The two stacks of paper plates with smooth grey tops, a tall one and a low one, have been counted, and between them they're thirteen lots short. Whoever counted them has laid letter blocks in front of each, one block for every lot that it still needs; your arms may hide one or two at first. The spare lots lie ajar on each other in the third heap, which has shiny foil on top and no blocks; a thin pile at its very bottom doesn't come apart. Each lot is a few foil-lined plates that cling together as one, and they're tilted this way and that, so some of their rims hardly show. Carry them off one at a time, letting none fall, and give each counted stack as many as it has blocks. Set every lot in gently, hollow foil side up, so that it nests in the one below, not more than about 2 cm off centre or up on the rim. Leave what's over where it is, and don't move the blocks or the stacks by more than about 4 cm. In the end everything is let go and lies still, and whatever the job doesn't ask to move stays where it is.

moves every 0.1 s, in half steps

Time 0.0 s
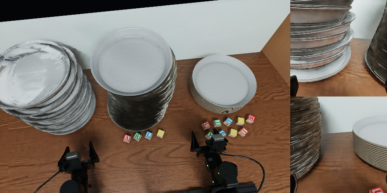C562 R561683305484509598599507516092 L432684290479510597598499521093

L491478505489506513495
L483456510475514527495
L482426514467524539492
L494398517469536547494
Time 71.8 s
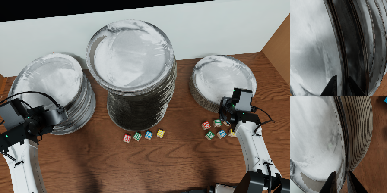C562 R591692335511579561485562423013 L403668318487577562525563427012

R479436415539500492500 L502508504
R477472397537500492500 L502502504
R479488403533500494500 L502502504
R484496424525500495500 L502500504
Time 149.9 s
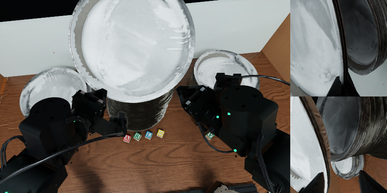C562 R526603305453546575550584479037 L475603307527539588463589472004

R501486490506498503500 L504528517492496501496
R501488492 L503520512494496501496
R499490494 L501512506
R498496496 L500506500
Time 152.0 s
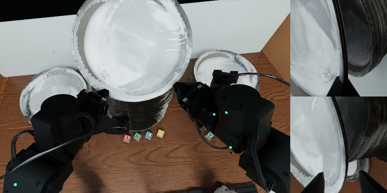C562 R524604309451542577548586483038 L475606309525542587463587468004

R481538540
R483520528
R483518526
R487516523
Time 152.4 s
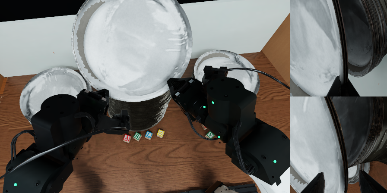C562 R521606313451542576548586483038 L475606309525542587463587468004

R492514519
R497510512
R501506508
R501506506
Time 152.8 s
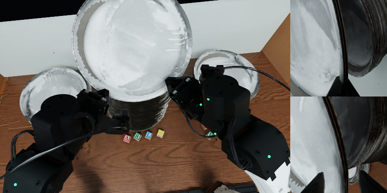C562 R520607315451543576548586483038 L475606309525542587463587468004

R501506506
R501506506
R501506506
R500506504
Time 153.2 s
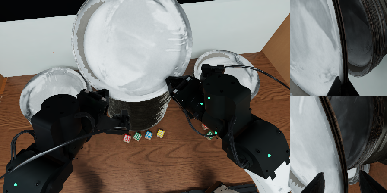C562 R520607315451543576548586482038 L475606309525542587463587468004

R500504502
hold
hold
R500502500500500500468
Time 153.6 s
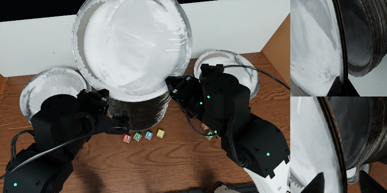C562 R520608315451543575548586482038 L475606309525542587463587468004

R500502500500500500468
R500500500500500500487
hold
hold
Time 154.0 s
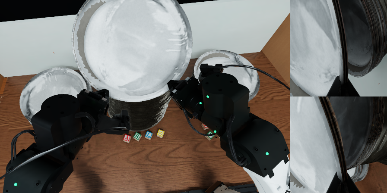C562 R520608315450543575549586483004 L475606309525542587463587468004

hold
R502498498500502502506
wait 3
R500498498500500502490 L500500500500500500528
L500500500500500500528
L500502500498500500518
R500496498
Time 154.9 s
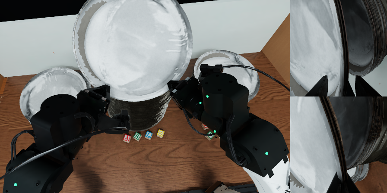C562 R520608315451544575548586482004 L475605309525541588463588469031

hold
hold
L494494483
L490486465
L484468446
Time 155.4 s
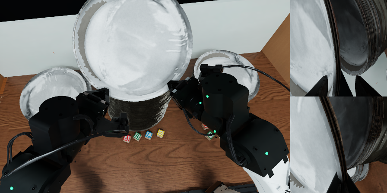C562 R520608315451544575548586482004 L475606307524544586462586467031

L481458434
R520496500 L463474433503488492500
R540494500 L446498440499476490500
R567490493498506500496 L430552476491464487500
